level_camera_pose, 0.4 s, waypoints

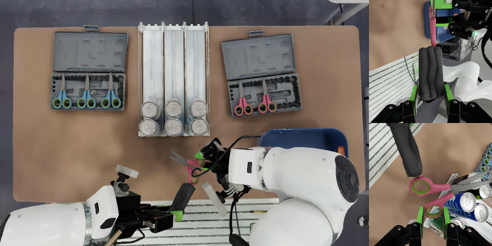R 68 656 -70, -57 82 -1, -51 -34 79, 33. L -14 615 -194, 81 58 -8, 58 -81 -1, 43. Camera 856, 3 100 5, 100 -3 0
R517664233443582499449466579033 L497654202581558492558419499043

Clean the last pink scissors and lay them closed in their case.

R517664232443582499449466579000 L501656205581558492558418499002
